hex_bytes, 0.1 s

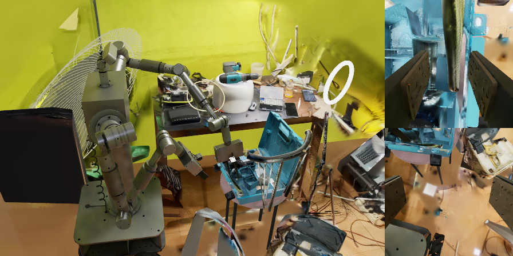R 39 1059 1203, 53 82 23, 40 0 -92, 75. L 219 1271 1448, 20 95 -22, -95 13 -29, 34. Camera 1376, 0 56 83, 100 0 0

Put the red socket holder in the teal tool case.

8008008008008008000F78087F37DE8098048029D4
